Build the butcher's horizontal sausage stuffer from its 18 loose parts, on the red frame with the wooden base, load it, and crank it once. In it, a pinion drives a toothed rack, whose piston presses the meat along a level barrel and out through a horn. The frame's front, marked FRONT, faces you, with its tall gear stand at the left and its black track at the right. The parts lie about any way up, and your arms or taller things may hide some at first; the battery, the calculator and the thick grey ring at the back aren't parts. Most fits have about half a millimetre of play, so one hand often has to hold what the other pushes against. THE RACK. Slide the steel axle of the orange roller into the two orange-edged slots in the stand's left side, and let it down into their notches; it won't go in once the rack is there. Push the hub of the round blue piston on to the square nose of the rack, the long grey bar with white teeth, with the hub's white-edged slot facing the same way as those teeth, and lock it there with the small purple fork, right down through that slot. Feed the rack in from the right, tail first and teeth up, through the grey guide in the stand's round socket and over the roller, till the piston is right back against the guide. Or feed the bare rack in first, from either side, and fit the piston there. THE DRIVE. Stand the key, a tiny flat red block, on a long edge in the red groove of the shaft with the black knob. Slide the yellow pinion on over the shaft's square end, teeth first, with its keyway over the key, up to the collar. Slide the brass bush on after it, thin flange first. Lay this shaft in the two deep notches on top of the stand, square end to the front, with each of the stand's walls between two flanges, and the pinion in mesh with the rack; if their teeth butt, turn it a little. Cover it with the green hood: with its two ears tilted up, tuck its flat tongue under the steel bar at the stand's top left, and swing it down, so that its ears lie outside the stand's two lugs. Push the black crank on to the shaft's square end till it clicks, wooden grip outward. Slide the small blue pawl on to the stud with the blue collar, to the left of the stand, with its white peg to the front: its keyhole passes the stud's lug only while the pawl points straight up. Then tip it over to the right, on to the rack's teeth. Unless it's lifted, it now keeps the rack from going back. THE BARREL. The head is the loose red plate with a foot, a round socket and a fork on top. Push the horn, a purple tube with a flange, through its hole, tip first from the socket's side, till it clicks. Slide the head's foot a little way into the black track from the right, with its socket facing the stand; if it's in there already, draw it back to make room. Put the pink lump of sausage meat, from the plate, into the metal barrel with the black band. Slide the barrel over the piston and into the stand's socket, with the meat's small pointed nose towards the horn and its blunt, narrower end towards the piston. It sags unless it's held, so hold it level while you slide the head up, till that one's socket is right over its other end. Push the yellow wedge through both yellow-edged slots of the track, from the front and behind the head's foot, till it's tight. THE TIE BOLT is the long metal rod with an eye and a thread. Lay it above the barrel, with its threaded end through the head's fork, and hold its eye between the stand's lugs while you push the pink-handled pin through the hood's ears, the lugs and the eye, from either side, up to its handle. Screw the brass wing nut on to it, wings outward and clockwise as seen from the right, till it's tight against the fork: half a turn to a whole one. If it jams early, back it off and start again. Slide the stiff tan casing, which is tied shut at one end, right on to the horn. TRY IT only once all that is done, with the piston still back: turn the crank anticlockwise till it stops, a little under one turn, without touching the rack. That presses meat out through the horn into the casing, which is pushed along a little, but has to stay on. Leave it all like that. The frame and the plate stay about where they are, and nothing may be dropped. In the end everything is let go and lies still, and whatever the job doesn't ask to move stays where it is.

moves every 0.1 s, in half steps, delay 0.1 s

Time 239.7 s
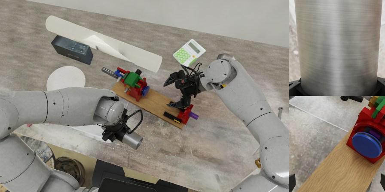C567 R525696337434575502488486598082e585632261 L471717300507599492558503582068e410602282

R584432549516502499500e503500497 L571416470523534464490
R582430548518504498500 L592434507531514465490
R577430545518504496500 L600456537535496466490
R567416536519504494500 L595484559535486474490e527504531
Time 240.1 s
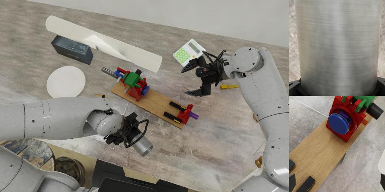C567 R542683346435575511488476596082e586630259 L487704298529595507568474568068e403600274

R558406532523506493500 L584506568533482481490
R510408508523508491506 L576520576530482485490
R470418484520510489506 L571526581528480488490
R427450459510508490500 L567532584527480490490
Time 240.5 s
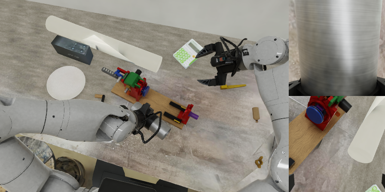C567 R551667351440576524492464593085e586626256 L501703312539586532555451567068e411601281

R409476448502510491500 L565538582523480493490
R399498442494508491500 L558540579521482493490
R400504444490510492500 L555538574519484494490
R406516453479514488500 L540528553513488495490
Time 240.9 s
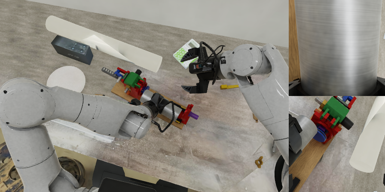C567 R532661341449580531499463593088e587617247 L515710333536575556539434563068e429609295

R414522461470516486500 L532518534509492496490
R454518486473512489500 L518508517506496499490e533502501
R491512504478508493500 L511500506e523488491
R506506511489506496500 L505492503
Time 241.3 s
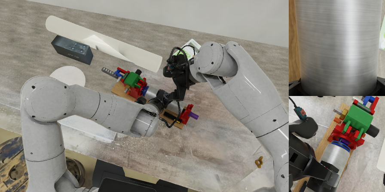C567 R519664334458589520506481598088e579611250 L519715339534572561535430562068e437613299

R499504506 L505490505
L505492505
L505492503
L505492503
L505492503
L505492503
L505492503
L505494503
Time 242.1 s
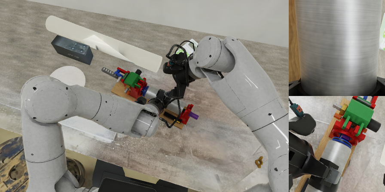C567 R520665336459590518507484598088e577611253 L519714339534571562535430562068e438612298

L504496501
L502498502
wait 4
L500504502500502498490
L498510502
L494518501498502498490
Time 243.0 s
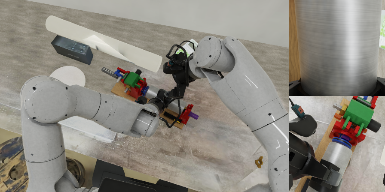C567 R520665336459590518507484598088e577611253 L520714339535570562535429561068e438613298

L496520499497502497490
L494512499
L495508497e503496497
L498504498
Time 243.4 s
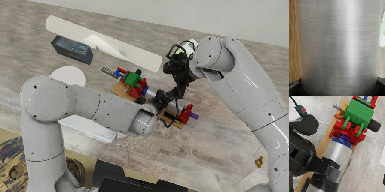C567 R520665336459590518507484598088e577611253 L519716340537570561534429561068e437614299

hold
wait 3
L500500498
L501502496
hold
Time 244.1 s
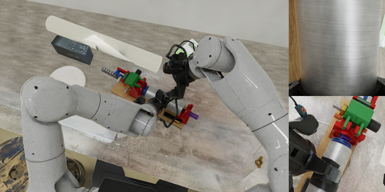C567 R520665336459590518507484598088e577611253 L519716340537570561534429561068e438613299

hold
L494500501
L491500504
L487500507
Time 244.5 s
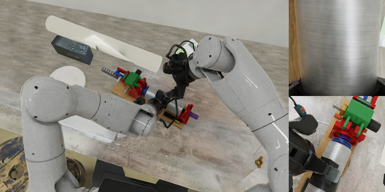C567 R520665336459590518507484598088e577611253 L519717339537570561535429561068e438613299

L487500507
L491500504
L495500503
hold
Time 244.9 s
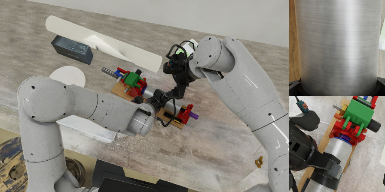C567 R520665336459590518507484598088e577611253 L517717340537570561535429561068e436613298

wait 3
L493500504
L487500507
L482500510
L482500512
